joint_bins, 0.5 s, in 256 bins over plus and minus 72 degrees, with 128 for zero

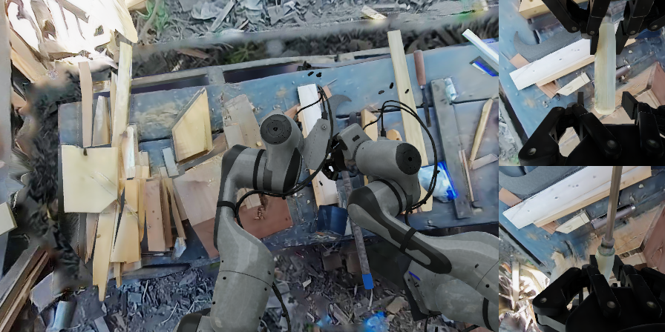R joints -7 -6 37 -133 29 146 -54, 489 -72 263, 19 36 -91, -88 48 0, 29. L joints -30 17 -2 -98 -15 117 -88, 528 -4 260, -10 -22 -97, -88 48 -2, 60. Camera 450 156 1424, 6 -1 -100, -26 -97 0

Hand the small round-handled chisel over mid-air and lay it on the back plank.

122 121 119 116 135 133 126 1 138 112 133 121 128 115 141 173
